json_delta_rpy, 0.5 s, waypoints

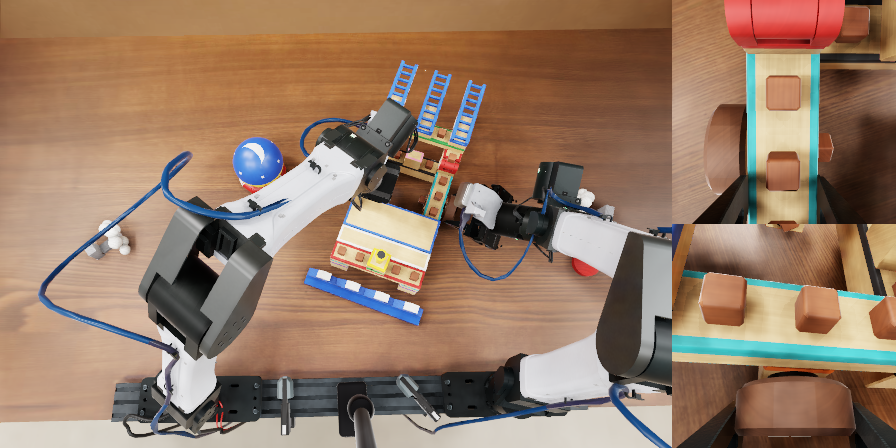R 322 -201 37, 40 64 -65, 91 -36 21, 51. L 368 -39 73, 29 -15 -94, -36 -93 4, 31. Camera 61 29 780, 30 -1 -95, -2 -100 0

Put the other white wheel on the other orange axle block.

{"right": {"position": {"x": 1.1, "y": 0.7, "z": 0.6}, "rotation": {"roll": 0.7, "pitch": -0.4, "yaw": 0.1}, "grip": 0.10}, "left": {"position": {"x": 1.9, "y": 5.5, "z": 1.9}, "rotation": {"roll": 1.5, "pitch": -0.9, "yaw": 0.1}, "grip": 0.00}}
